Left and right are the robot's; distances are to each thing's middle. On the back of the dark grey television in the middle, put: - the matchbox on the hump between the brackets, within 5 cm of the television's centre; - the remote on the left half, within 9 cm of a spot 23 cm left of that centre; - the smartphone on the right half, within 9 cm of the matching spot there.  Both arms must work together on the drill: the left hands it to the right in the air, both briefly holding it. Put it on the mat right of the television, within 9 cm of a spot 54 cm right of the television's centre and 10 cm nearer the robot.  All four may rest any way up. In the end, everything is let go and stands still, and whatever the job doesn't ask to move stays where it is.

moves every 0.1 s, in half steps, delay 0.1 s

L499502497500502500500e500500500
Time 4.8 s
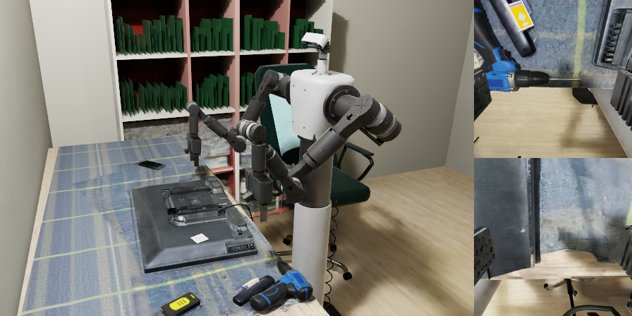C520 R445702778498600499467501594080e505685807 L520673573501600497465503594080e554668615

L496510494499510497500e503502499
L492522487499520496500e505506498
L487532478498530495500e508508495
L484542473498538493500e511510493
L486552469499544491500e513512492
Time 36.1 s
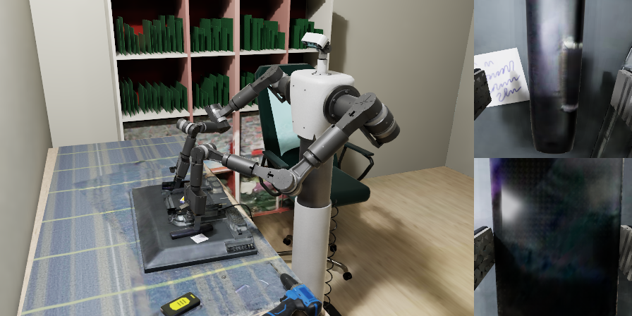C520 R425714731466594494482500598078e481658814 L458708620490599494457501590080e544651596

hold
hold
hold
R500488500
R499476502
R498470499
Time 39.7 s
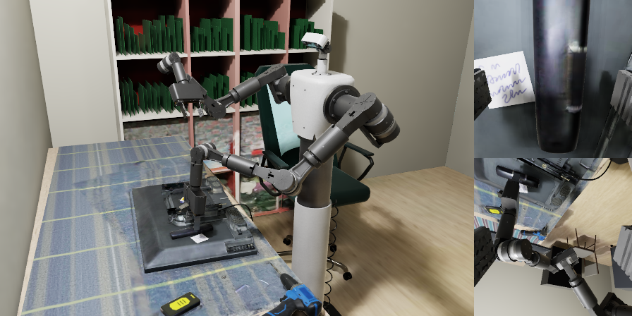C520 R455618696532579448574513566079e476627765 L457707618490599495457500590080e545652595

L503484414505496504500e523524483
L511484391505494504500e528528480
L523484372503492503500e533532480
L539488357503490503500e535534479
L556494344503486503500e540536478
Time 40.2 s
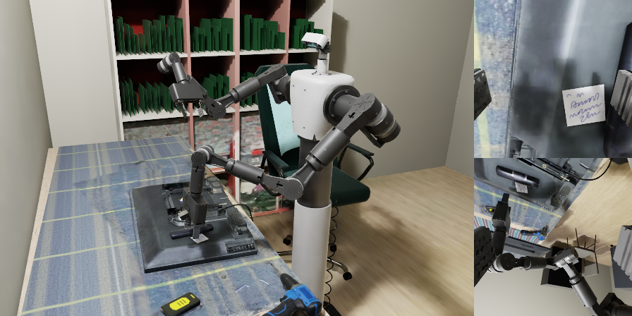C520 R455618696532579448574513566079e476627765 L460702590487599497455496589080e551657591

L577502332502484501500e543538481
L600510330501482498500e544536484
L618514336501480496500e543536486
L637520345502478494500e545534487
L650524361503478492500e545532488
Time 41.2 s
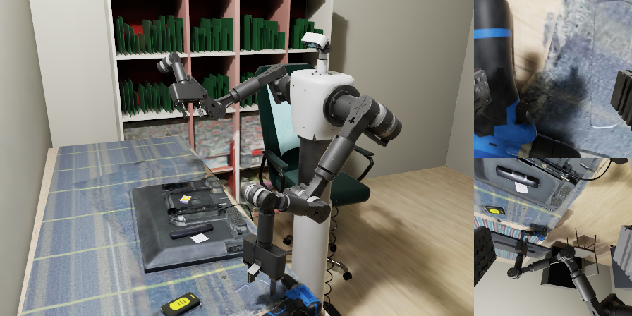C520 R455618696532579448574513565079e476627765 L523709520497600498430499571080e571673585

L583514475504488495500e517512500
L550508486501492498500e510508502
L518504496e504504501
hold
hold
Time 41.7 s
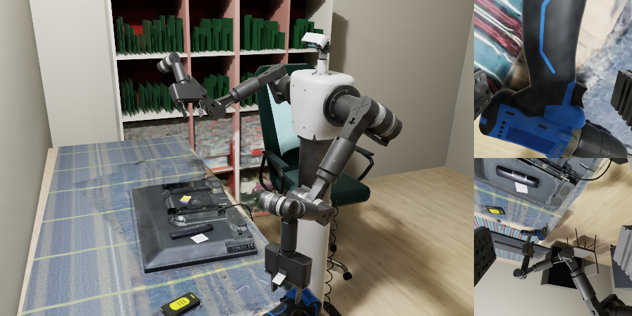C520 R455618696532579448574513565079e476627765 L538711515500600499425500566080e575675585

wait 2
L500512500
L500524500
L502528501
L501530503503498499500
L501530503
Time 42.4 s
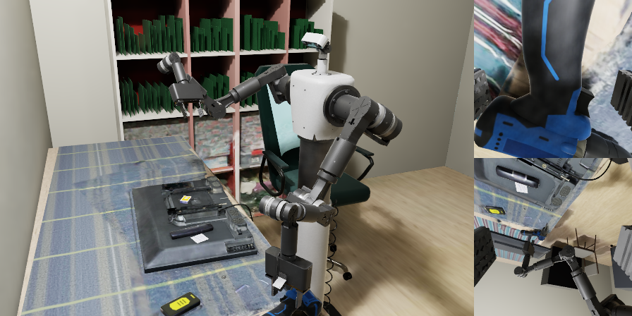C520 R455618696532579448574513565079e476627765 L539715515500600499425501566080e576677586

L501522503
L501522503
L501526503
L501530503
L501530503500498500500
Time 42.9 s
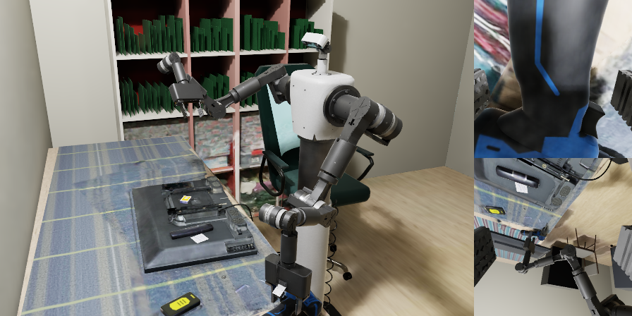C520 R455618696532579448574513565079e476627765 L539722515500600499424501565080e577678587

L501530503
L501524503
L501512503501498498460
L499502502500498500460
L500500500500500500460
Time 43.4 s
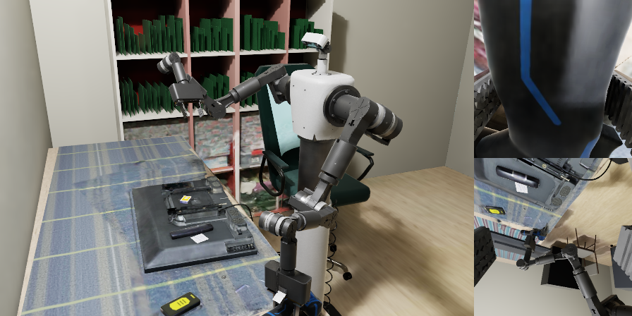C520 R455618696532579448574513565079e476627765 L539727516500600500423501564059e579680588

L500502500500500500460
L500500500500500500460
L500500500502500501460
L494488500498500510490
L491476497494500517490
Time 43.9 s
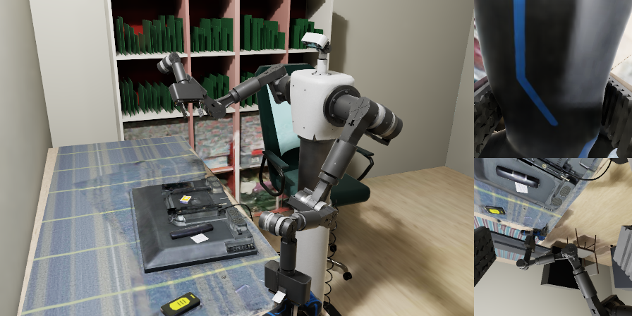C520 R455618696532579448574513565079e476627765 L539727515498600499423499564054e579680589

L490472498493500521490
L494480500495500515490
L492482499497500514490
L488476498496502518490
L488472498493500519490
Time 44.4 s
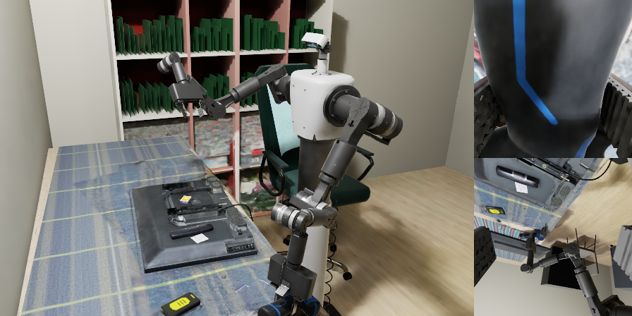C520 R455618696532579448574513565079e476627765 L537722515484599495424491564054e580682592

L490478498494500517490
L490478498496500516490
L490474498496500518490
L488472498494502517490
L488474498494502517490
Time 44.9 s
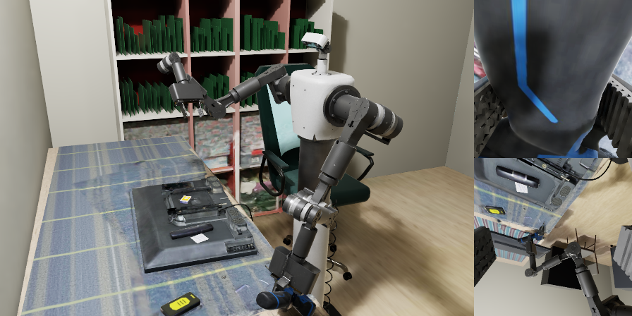C520 R455618696532579448574513565079e476627765 L534715514469595491427482566054e580683595

L492484499497500509490
L494484500497500509490
L490476498495500513490
L488472498495500515490e484494515
L488472498496502516490e481492517
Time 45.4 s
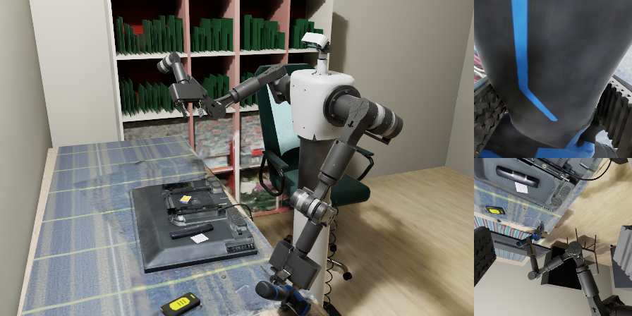C520 R455618696532579448574513565079e476627765 L532710514458590487430477568053e580684598

L487474500497500514490
L490474498495500513490
L489474500495502513490
L488472498495502513490
L488472498495500513490e481490512
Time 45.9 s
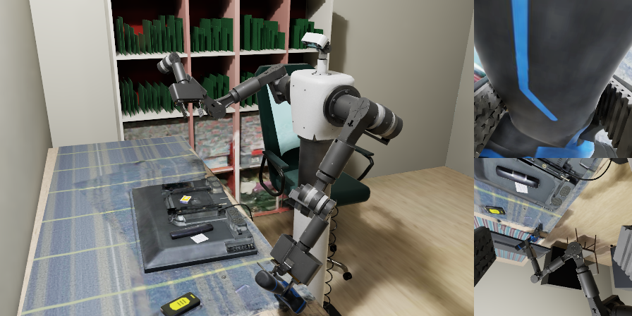C520 R455618696532579448574513565079e476627765 L529703514446583485435471570053e577683601

L490470498495500515490e478488513
L489480500498500510490
L496492501
hold
hold
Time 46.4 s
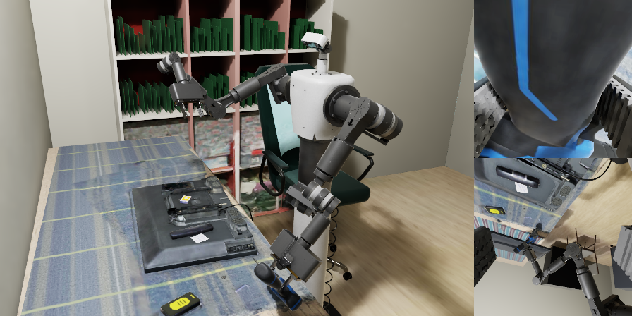C520 R455618696532579448574513565079e476627765 L527699514441579483437468571053e575682602

hold
L492494499497502501490e500500500
L471486502494506504490e500500500
L443474509489512507490e500500500
L417462517485518507490e501502498
L391450531481526510490e499502497
L369440551477530515490e498500499
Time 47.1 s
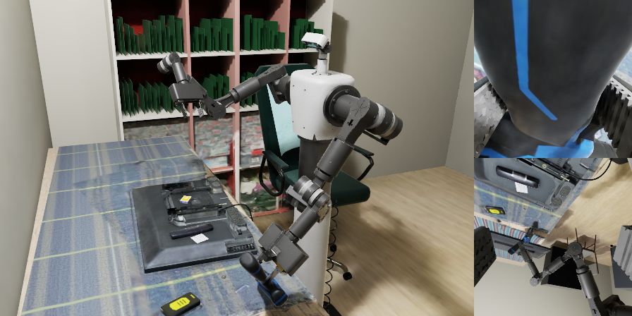C520 R455618696532579448574513565079e476627765 L513692516435574482446472580053e575682602

L352432574477534517490e497502501
L342428603476540519490e497502501
L336422632477544523490e495500502
L339424665479546524490e494502504
L350426697482548526490e494502506
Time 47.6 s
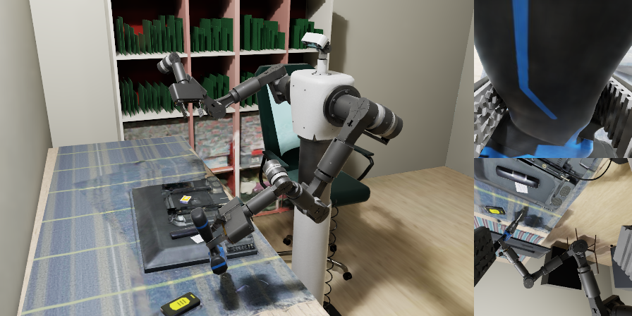C520 R455618696532579448574513565079e476627765 L473673541418557494481484597053e574682602

L368430725486550527490e493502508
L390434745489550526490e490500509
L416442763493552525490e490500511
L445450771496552524490e489500513
L473458769499550521490e490500516
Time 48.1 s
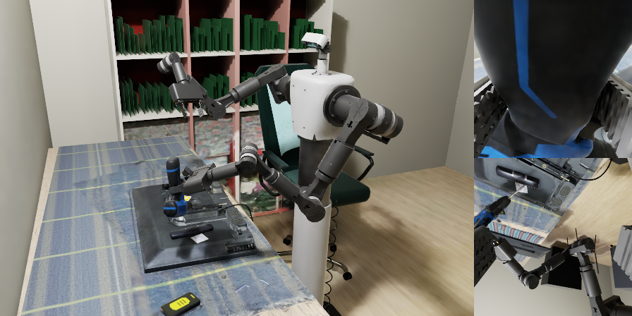C520 R455618696532579448574513565079e476627765 L442654610412534532533496594053e572682605

L500466761502548518490e490500516
L522472746505544517490e492500516
L539478722505540515490e495502515
L549486694505536510490e495500515
L552490663506530506490e495500513
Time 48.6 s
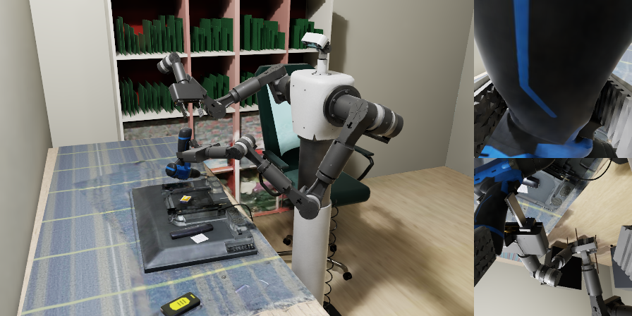C520 R455618696532579448574513565079e476627765 L446647666425521563564499576053e570682608

L549492630506524506490e496500511
L539494593504518506490e497500508
L523498553501510503490e498500506
L508498518e499500504
L501498503
